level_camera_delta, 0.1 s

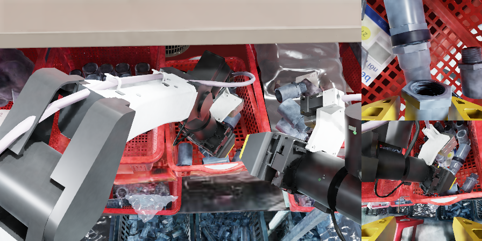R 127 389 221, -42 59 69, 85 52 7, 52. L 75 572 346, 34 93 16, 73 -15 -66, 42. Camera 616, 0 82 58, 100 0 0

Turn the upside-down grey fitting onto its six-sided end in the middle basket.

R500500500 L502497503502499498501
